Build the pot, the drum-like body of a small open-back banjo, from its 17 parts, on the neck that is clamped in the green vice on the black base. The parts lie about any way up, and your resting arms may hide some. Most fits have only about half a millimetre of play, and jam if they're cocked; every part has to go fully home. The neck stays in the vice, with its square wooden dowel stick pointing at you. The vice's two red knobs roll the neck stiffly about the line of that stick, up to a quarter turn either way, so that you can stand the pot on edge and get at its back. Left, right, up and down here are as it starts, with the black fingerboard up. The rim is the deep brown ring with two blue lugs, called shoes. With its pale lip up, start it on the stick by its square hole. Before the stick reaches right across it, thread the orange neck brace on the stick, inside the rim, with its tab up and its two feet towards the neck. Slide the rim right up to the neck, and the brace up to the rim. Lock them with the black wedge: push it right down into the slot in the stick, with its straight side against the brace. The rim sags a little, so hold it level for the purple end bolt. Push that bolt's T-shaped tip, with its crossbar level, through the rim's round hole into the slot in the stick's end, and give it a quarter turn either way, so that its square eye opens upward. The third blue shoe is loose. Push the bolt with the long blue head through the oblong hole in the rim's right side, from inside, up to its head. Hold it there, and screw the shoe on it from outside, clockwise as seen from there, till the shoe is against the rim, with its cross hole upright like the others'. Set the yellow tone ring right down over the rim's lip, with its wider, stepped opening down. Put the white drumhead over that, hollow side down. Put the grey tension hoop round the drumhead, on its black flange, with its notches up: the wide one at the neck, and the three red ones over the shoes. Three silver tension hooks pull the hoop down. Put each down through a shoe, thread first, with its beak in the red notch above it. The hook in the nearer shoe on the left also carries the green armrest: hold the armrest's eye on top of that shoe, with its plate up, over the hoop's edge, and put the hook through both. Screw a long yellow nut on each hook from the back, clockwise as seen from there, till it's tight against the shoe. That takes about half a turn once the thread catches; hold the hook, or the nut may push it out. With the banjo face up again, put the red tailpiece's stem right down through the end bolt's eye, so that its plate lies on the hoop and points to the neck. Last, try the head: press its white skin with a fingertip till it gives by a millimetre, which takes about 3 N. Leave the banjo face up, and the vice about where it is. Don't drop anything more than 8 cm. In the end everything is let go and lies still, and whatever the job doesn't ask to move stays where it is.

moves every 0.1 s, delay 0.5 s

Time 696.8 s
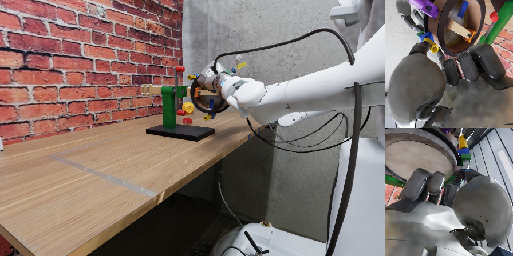C512 R541496480453477415585515449000e661507479 L531496457539530587416474547016e576488322

R500500498 L500504501507499511490
R500500498 L499504501507499511490
R500500498 L499504501506499510490
R500500498 L499504500505499510490
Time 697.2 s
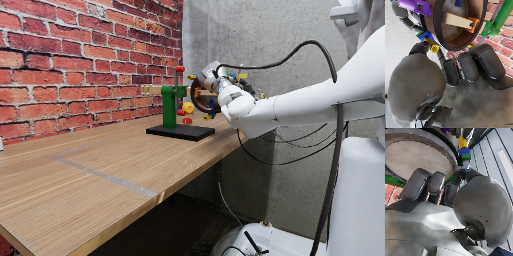C512 R541496480453477415585515449000e661507479 L531497457533527590423453543016e574493328

R500500498 L499504500505500510490
R500500498 L499504501505500511490e499511520
R500500498 L499504501504499509490e503512521
R500500498 L498504500504499507490
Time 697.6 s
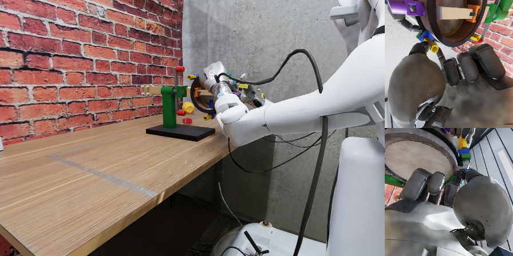C512 R541496480453477415585515449000e661507479 L531497457528523593431437536016e573497334

R500500498 L498504500503500505490
R500500498 L498504500501500504490
R500500498 L499504500e506505508
R500500498 L500504501e508505508
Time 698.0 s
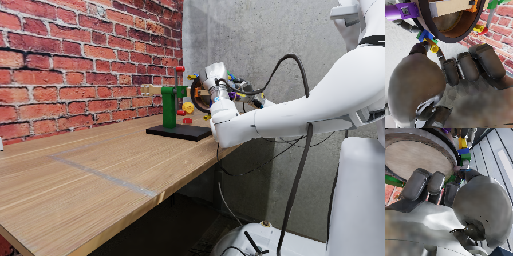C512 R541496480453477415585515449000e661507479 L531497457524518595441425529016e571500340

R500500498 L499504501
R500500498 L500504500
R500500498 L500504500
R500500498 L500504501
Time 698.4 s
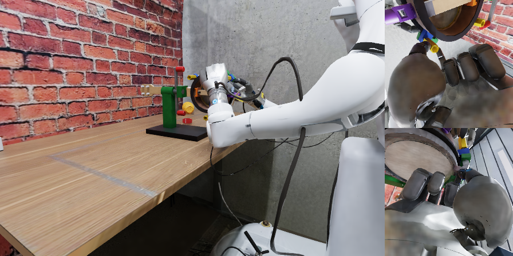C512 R541496480453477415585515449000e661507479 L531497457523516596447419526016e571502345

R500500498 L500504501
R500500498 L500504500
R500500498 L500504500
R500500498 L500504501
R500500498 L500504500499500500514
R500500498 L500503499499500500509
R500500498 L500503498499500500513
R500500498 L499502496500499500506e507503504
R500500498 L496502493500499500508e506502503
R500500498 L493501490500499499505
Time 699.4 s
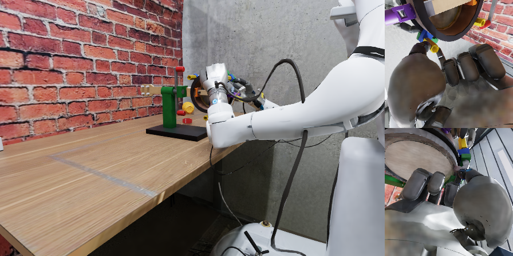C512 R541496480453477415585515449000e661507479 L531497457522516596447419526016e572503346

R500500498 L492501489495500492509
R500500498 L494501490491500486507
R500500498 L498502491490500484500
R500500498 L499503493490500483500
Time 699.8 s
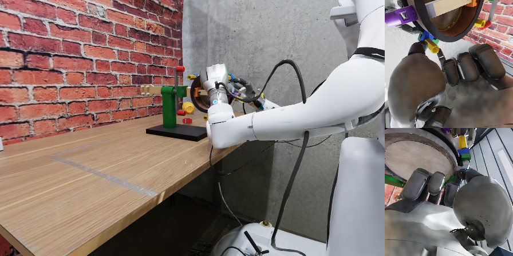C512 R541496480453477415585515449000e661507479 L531498457522516596447419526026e573503346

R500500498 L500503494489501483500
R500500498 L502503496489501483500
R500500498 L504502498489501483500
R500500498 L505502499490501483500
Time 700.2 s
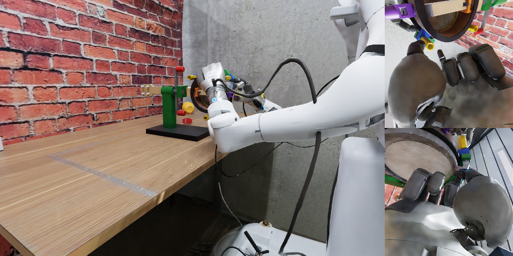C512 R541496480453477415585515449000e661507479 L529497454525520595437429531035e576502343

R500500498 L505501499490501483500
R500500498 L504501499490501483500e503479475
R500500498 L503500499490501483500e501479476
R500500498 L503500499489501484500
